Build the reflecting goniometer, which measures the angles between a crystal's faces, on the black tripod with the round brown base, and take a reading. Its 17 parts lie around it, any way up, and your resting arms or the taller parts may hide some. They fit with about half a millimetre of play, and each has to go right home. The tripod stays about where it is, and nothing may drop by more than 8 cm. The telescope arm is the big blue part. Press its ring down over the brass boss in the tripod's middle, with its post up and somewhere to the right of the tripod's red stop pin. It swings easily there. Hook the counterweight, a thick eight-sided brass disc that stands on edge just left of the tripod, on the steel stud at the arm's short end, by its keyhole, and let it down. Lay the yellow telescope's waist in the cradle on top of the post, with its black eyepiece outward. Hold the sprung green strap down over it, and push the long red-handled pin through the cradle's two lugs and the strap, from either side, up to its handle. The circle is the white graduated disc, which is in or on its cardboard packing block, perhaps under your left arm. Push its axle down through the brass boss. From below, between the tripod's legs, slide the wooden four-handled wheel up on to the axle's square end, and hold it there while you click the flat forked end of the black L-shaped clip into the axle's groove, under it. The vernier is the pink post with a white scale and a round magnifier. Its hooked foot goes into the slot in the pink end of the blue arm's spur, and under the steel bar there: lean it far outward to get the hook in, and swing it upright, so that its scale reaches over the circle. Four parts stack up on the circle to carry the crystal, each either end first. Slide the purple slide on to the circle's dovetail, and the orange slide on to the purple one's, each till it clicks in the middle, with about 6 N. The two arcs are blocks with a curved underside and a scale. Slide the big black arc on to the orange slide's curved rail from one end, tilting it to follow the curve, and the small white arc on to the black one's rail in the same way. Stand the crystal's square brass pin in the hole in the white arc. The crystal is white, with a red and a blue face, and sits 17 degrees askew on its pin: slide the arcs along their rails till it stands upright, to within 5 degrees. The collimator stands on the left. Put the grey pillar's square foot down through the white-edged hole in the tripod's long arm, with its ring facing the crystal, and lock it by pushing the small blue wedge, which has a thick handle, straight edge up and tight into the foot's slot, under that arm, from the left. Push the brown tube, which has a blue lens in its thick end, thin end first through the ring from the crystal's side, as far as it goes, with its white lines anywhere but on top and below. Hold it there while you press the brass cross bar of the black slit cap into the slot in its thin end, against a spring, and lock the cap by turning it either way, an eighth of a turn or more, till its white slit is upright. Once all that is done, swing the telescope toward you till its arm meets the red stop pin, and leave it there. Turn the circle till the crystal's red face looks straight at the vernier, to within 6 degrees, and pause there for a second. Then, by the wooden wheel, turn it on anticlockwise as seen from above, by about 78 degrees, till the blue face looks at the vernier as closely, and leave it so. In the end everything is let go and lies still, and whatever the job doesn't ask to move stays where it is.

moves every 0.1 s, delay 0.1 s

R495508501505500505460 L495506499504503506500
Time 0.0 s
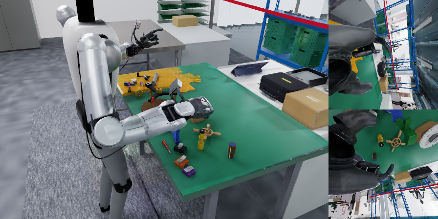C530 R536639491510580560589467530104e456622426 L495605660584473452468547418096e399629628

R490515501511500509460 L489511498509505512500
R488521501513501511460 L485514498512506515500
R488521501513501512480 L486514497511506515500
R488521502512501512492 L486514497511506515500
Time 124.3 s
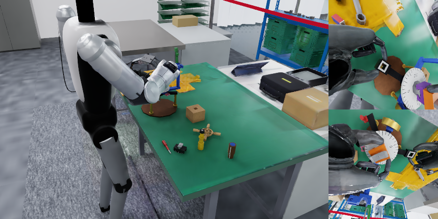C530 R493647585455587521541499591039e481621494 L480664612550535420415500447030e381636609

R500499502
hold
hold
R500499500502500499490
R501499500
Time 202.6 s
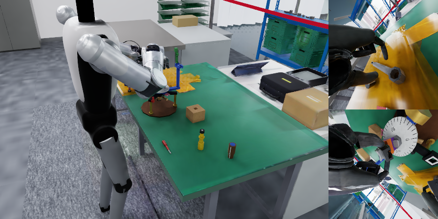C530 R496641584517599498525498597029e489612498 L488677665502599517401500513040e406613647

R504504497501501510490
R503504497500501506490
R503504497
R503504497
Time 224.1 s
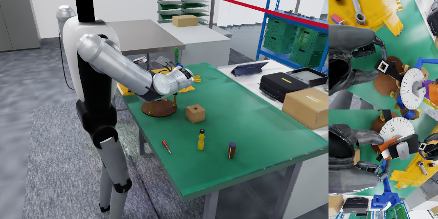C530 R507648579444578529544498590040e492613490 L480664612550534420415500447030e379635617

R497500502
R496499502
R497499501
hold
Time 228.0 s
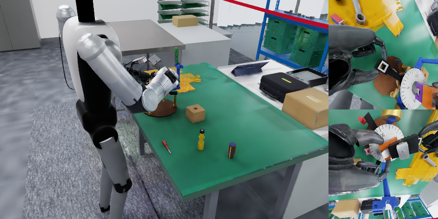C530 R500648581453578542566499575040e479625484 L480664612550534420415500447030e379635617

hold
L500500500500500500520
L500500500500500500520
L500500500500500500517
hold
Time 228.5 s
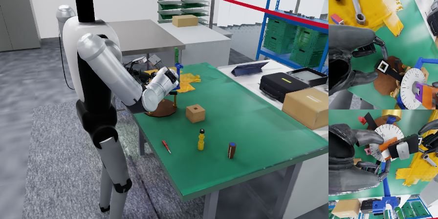C530 R500648581453578542566499575040e479625484 L480664612550534420415500447042e379635617

hold
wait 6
L494497509500500500510
L489493517500500500510
L486482516501500499506
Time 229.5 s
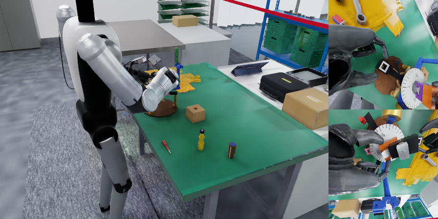C530 R500648581453578542566499575040e479625484 L479663614549534420415500448048e378635618

L485473508501500497500
L493469484501500495500
L500469465501500495500
L505467454500501494500
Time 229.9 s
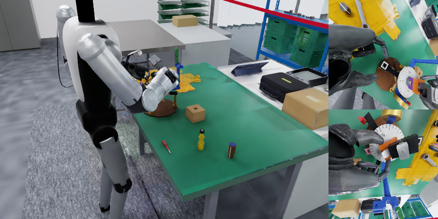C530 R500648581453578542566499575040e479625484 L475653613551533421415504447050e372634618

L505467455500500493500
L505467455500500493500
L505467454500500494500
L503480472499500496500
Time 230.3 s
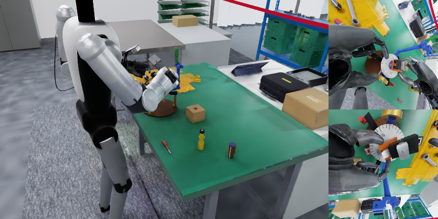C530 R500648581453578542566499575040e479625484 L477640595553529421416512448050e371636608

L501492490
hold
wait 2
L503501500
L506503500
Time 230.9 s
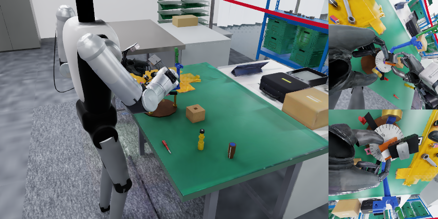C530 R500648581453578542566499575040e479625484 L477637590554527420416514448050e371636605

L507503499
L505502498
L503502497
L502502498
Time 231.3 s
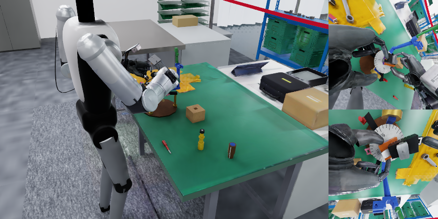C530 R500648581453578542566499575040e479625484 L479638590554527420416514447050e373636604

L503502498
L503503498
L503503497
L503503497
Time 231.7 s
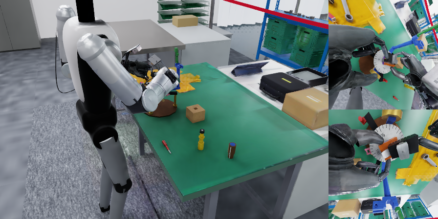C530 R500648581453578542566499575040e479625484 L480639589554527420416514447050e374636604

L503504497
L503503497
L503503497
L503503497
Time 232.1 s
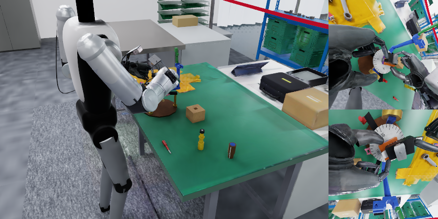C530 R500648581453578542566499575040e479625484 L481640588554527420416514447050e375636603

L502502498
hold
hold
hold
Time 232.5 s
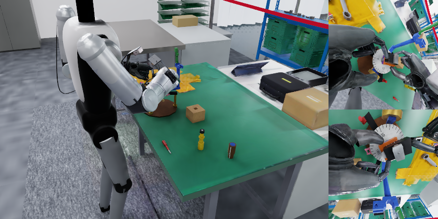C530 R500648581453578542566499575040e479625484 L482641588554527420416514447050e375636603

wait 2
L501501499
L502501498
L503502498
L503502498
L503501498
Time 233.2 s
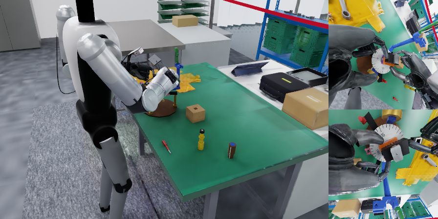C530 R500648581453578542566499575040e479625484 L483641587554527420416514447050e376637603

L502501498
hold
hold
hold
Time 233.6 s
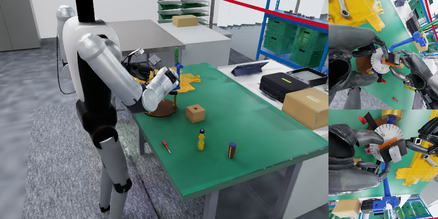C530 R500648581453578542566499575040e479625484 L483642587554527420416514447050e377637602

hold
R500500501500500500518 L499500501
R500500501500500500518 L498500502
R500500500500500500517 L496500503
R500500500500500500505 L495500505
L495500505
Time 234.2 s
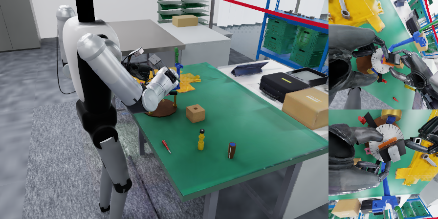C530 R500648581453578542566499575048e479625484 L483642587554527420416514448050e376637603

L496500504
L498501502
L499501502
L499501502
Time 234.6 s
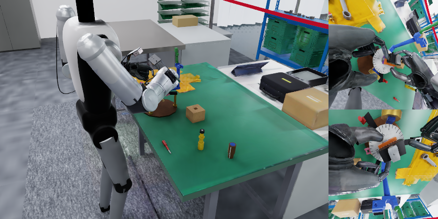C530 R500648581453578542566499575048e479625484 L482642588554527420416514448050e375636603

L499500502
hold
hold
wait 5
R505493495 L494497509500500500491
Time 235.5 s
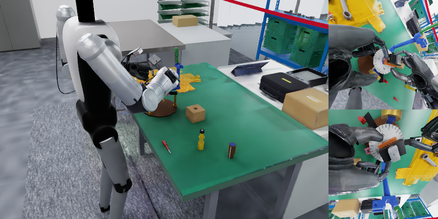C530 R500648581453578542566499575049e480625484 L481642588554527420416514448050e374636604

R510485491 L488494517500500500491
R517478484 L486497527504501501500
R519477479501502500500 L487500531507502502500
R517482482 L491500528506501502500
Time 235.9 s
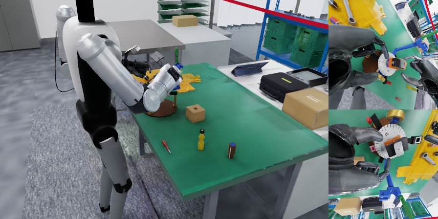C530 R504641577453577542566499575049e482625481 L477640596553530420415514449046e371636608

R514490477501503499500 L497503522508502502500
R514493470502505499500 L502508520511504503500
R515497467501506499500 L504511522512503503500
R514498467501506499500 L505511522512503503500
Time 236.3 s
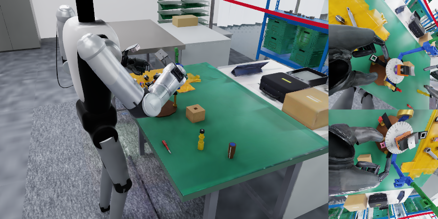C530 R509637567456577546569496572049e483625473 L476642605548541423413517454046e371634617

R514497466502505499500 L505511521512504504500
R514498466502505499500 L505510520512504503500
R514497466502506499500 L504511519512503503500
R514497466502506499500 L504511519512504504500
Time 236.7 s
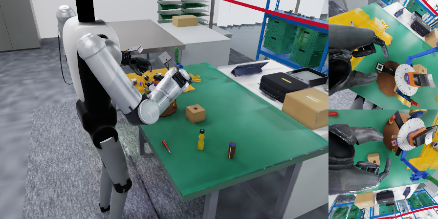C530 R515635554461576552574493566049e481626462 L477647613542556429410520462046e375632625

R514497467502505499500 L504510519511504504500
R514497467502505499500 L505510520512504503500
R514497466502506499500 L505512520512504503500
R514497467502506499500 L505511520511503503500
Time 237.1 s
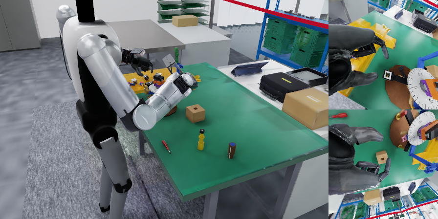C530 R520633541466575557579490560049e479625451 L479651621536569437407521470046e378630632

R514497466502505500500 L505510520512503504500
R514496465502505500500 L504511520512504504500
R514497467502506499500e491497480 L505510519511504503500
R513497467502506499500e490497482 L505511519512504503500
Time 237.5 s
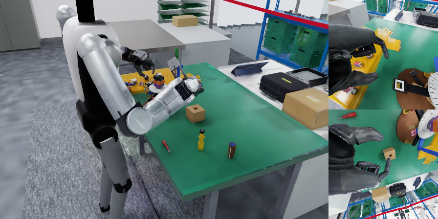C530 R526631528471573562583487554049e476623441 L481656629529580447405520478046e382627637

R513497466502505499500 L505511520512504504500
R513497467501505499500 L504510520511504504500
R514498467501506499500 L504510520512504503500
R514497466502506500500 L504511520512504503500
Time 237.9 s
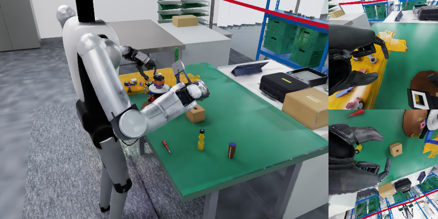C530 R531630515477571567587484547049e473621434 L482660636522589460403518487046e386624642

R514498467502505500500 L505510519511503503500
R508499481501503500500 L506512523514504504500
R502501493 L506514527517505505500
R500500499 L507515530517505505500
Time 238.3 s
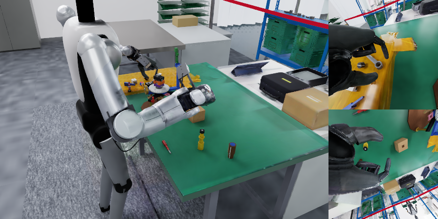C530 R535629505481569569589483542049e471619429 L484666645515596476401514496046e391620645

L507515530517505505500
L507513526516505505500
L507510520513505504500
L506508516510504503500
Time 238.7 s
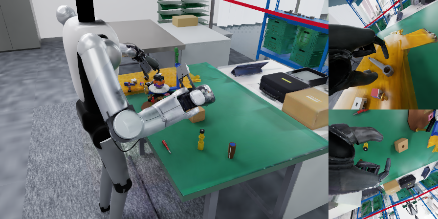C530 R535629505481569569589483542049e471619429 L486672657507600498400507505046e398617648

L504505509506502501500
L503504507505502501500
L503506508505502502500
L503505508505502501500
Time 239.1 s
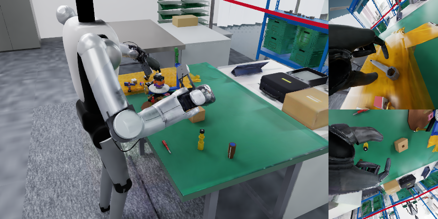C530 R535629505481569569589483542049e471618429 L487674661504600508400504509046e402615648

L503503505504502501500
L502503504504502501500
L503503504503501501500
L502503503503501501500
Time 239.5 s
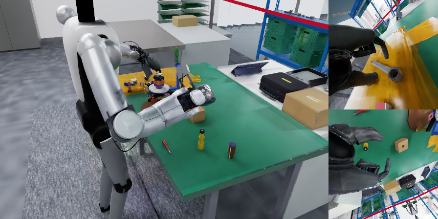C530 R535629505481569569589483542049e471618429 L487676664503599513401501511046e404614647

L502502503503502501500
L502503503503502501500
L502502502
hold
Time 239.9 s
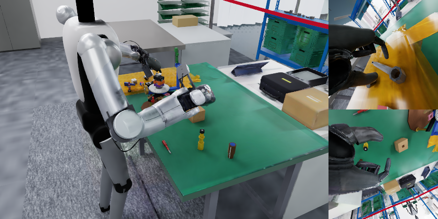C530 R535629505481569569589483542049e471618429 L488677666502599517401500512046e406614647

hold
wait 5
L500507502500500500489
L500513503500500500489
L500511502
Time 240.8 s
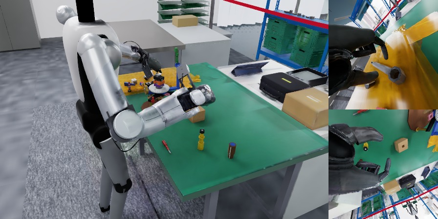C530 R535629505481569569589483542049e471618429 L488679666502598517401500513036e407614646

L501509502
L501509502
L500509501
L500507501
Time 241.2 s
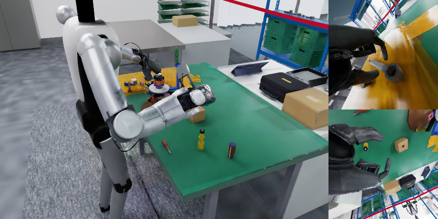C530 R535629505481569569589483542049e471618429 L488683667502599517401500513033e410614644

L500505501
L500504501
L500504501
L500505501
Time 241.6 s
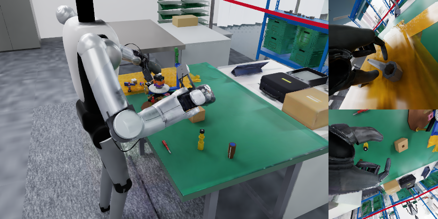C530 R535629505481569569589483542049e471618429 L488685667502599517401500513033e413614643

L501505501
L501502500
hold
hold
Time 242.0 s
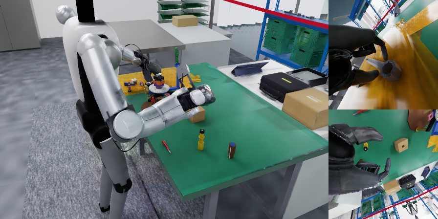C530 R535629505481569569589483542049e471618429 L489686667502599517401500513033e415613641

L499501502
L499501502
L500500500
hold
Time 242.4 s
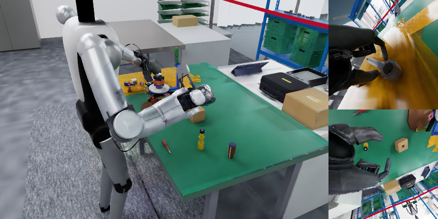C530 R535629505481569569589483542049e471618429 L488686668502599517401499513033e415613641

hold
hold
hold
L499500501500500500467
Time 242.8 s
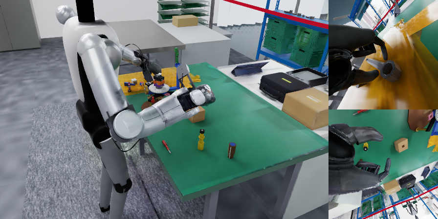C530 R535629505481569569589483542049e471618429 L489686668502599517401500513033e415613641

L499500501500500500467
L500500500500500500483
L500500500500500500483
L500500500500500500483
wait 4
L500488500
L500475500
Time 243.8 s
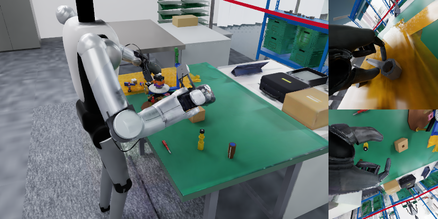C530 R535629505481569569589483542049e471618429 L488685668501599517401499513021e413613642

L499463500498499497490
L497459499495499495490
L494452497491498492490
L492447496487497489490
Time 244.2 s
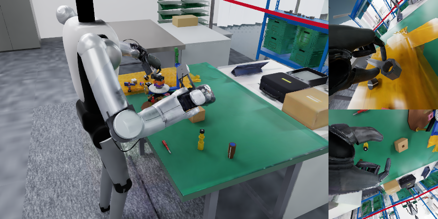C530 R535629505481569569589483542049e471618429 L488671666505599512401504512021e403612649

L491446495485497488490
L490448495485496489490
L491453492485496489490
L492459490484496490490
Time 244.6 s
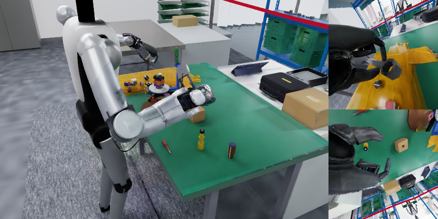C530 R535629505481569569589483542049e471618429 L485649663521597491402522504021e391611655

L493468488483496491490
L494472486483496491490
L494479484483495492490
L495482482483495493490
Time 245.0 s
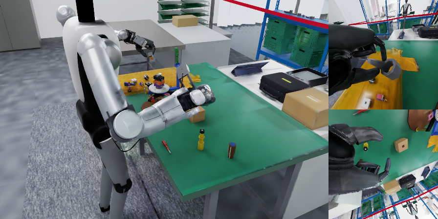C530 R535629505481569569589483542049e471618429 L482636658534589469406533491021e384613654

L496486479482496494490
L497487478481496494490
L497490477481496495490
L497492476481496495490
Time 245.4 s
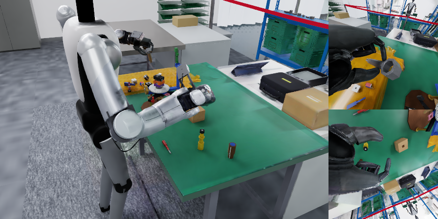C530 R535629505481569569589483542049e471618429 L480630650543575450410536477021e379618649

L498494474481496496490
L499495472480496498490
L499496470480496499490
L500495470480497499490
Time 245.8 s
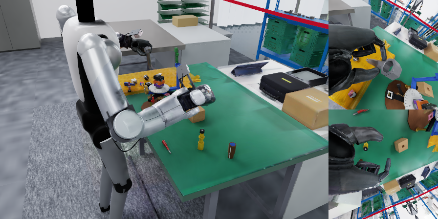C530 R535629505481569569589483542049e471618429 L479628639549558435413531462021e377624642

L501495468480498500490
L501495467480497500490
L501495467481498501490
L502497471484499501490
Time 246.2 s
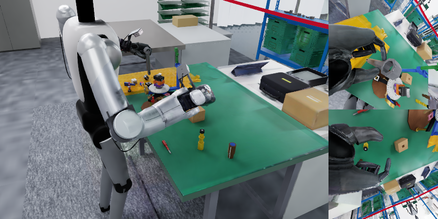C530 R535629505481569569589483542049e471618429 L479626626551538423414518452021e376630632

L502497476488499501490
L501498486493500501490
L501497489494500500490e499500499
L501497489493499500490e498500500
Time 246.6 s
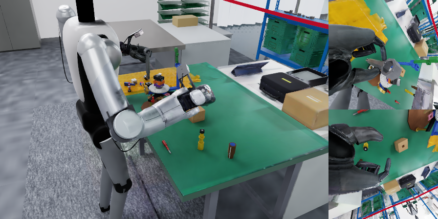C530 R535629505481569569589483542049e471618429 L480626618551528419414509449021e377632626

L500498488494500501490
L501499490495500501490
L501498492495500500490
L501498493496500500490
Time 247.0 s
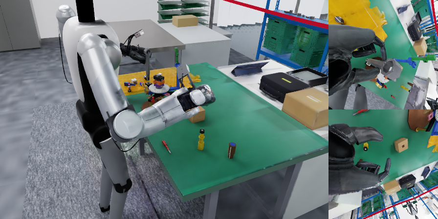C530 R535629505481569569589483542049e471618429 L480625614551522417414504448021e376633625

L501498494496500500490
L501498493496500500490e498498505
L501499493496499500490e497498507
L500499496
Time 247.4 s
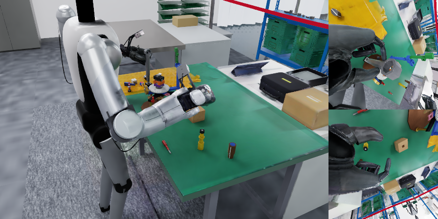C530 R535629505481569569589483542049e471618429 L480625611552518416415501448021e376633624

L500498498
hold
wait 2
L500502501
L500504501501500499490
